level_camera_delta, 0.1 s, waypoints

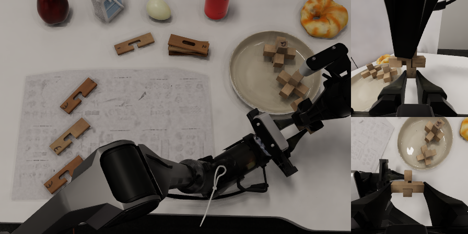R 265 712 298, -24 96 17, 85 12 51, 69. L 256 778 289, 85 11 51, 51 10 -86, 19. Camera 859, 1 93 37, 100 -1 0

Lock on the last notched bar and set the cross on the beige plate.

R498512500498500500487 L499500501500500499487
